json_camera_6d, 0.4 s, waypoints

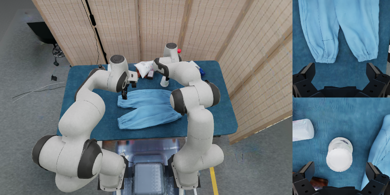R 164 -181 1316, 1 45 89, 3 89 -45, 85. L -134 -33 1065, 1 47 89, 3 88 -47, 85. Camera 1216, -1 -46 -89
{"right": {"position": [0.164, -0.181, 1.316], "rotation": [1.000, -0.029, 0.000, 0.026, 0.891, -0.453], "gripper": 0.085}, "left": {"position": [-0.134, -0.033, 1.065], "rotation": [1.000, -0.031, 0.002, 0.028, 0.885, -0.465], "gripper": 0.085}}

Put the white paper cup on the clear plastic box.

{"right": {"position": [0.162, -0.180, 1.319], "rotation": [1.000, -0.030, 0.002, 0.028, 0.888, -0.459], "gripper": 0.085}, "left": {"position": [-0.134, -0.033, 1.065], "rotation": [1.000, -0.031, 0.002, 0.028, 0.885, -0.465], "gripper": 0.085}}
